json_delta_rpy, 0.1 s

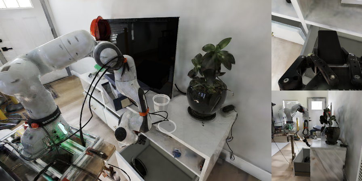R 338 -285 353, 58 3 -81, -3 -100 -6, 57. Camera -203 -629 1168, 73 45 -52, 48 -88 -9

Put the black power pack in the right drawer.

{"arm": {"position": {"x": -4.2, "y": -0.4, "z": -11.2}, "rotation": {"roll": 0.1, "pitch": 1.3, "yaw": 0.3}, "grip": 0.19}}
